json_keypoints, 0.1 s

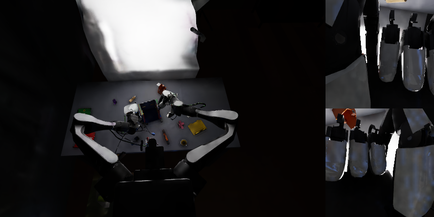R 438 -38 139, 4 88 -47, -95 18 25, 0, tips 40 85 66, 40 60 72, 24 76 9, 40 74 -4, 55 73 -17. L 410 102 43, 24 -63 -74, 94 34 2, 15, tips 33 -91 71, 32 -49 73, 19 -71 12, 33 -72 -1, 47 -71 -13. Camera -169 -33 1194, 48 -3 -88, -4 -100 1
{"right": {"points": [433.2, -144.2, 194.9, 447.5, -40.1, 136.0, 428.5, -36.6, 141.0], "thumb": [40.3, 85.3, 65.6], "index": [40.4, 60.5, 71.8], "middle": [23.8, 75.8, 8.7], "ring": [40.0, 74.4, -4.0], "little": [54.9, 72.5, -16.8]}, "left": {"points": [380.8, 177.4, 131.1, 426.0, 107.5, 42.9, 393.2, 95.8, 42.2], "thumb": [32.9, -90.8, 70.7], "index": [32.2, -49.0, 73.0], "middle": [18.8, -71.1, 11.6], "ring": [33.1, -72.0, -1.0], "little": [47.2, -71.1, -13.4]}}

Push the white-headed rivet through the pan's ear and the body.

{"right": {"points": [423.7, -153.0, 175.9, 435.5, -52.4, 110.8, 416.8, -48.4, 116.6], "index": [40.4, 60.6, 71.8]}, "left": {"points": [380.9, 178.6, 132.7, 435.0, 112.8, 43.9, 383.9, 94.5, 43.0], "thumb": [32.9, -91.0, 70.8], "index": [32.2, -48.9, 73.0]}}
